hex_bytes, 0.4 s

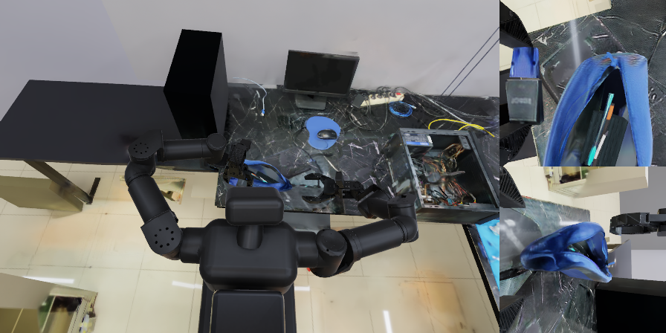R 258 1137 543, -92 34 20, 21 0 98, 100. L -40 1094 531, 0 100 -1, 96 0 -28, 88. Camera 1212, 1 87 50, 100 -1 0

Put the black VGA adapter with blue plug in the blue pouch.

8008017FF8018008011299559846397FD7F88AF4CC
